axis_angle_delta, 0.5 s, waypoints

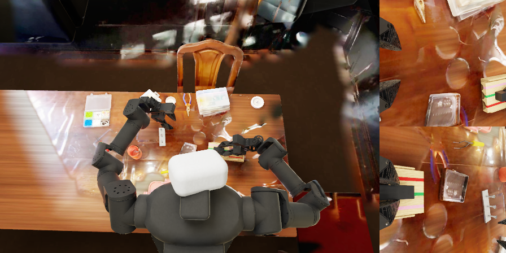R 339 -143 52, 7 71 -70, 100 -10 0, 22. L 478 121 87, -12 -49 -87, -97 22 0, 44. Camera -5 8 1345, 35 1 -94, 2 -100 -1

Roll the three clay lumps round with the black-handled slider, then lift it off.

right position: 0.0 0.2 -0.7; rotation: -0.83 0.33 -0.46 1.2; gripper: 0.0
left position: 0.0 0.0 0.0; rotation: 0.71 0.06 0.71 0.1; gripper: 4.5
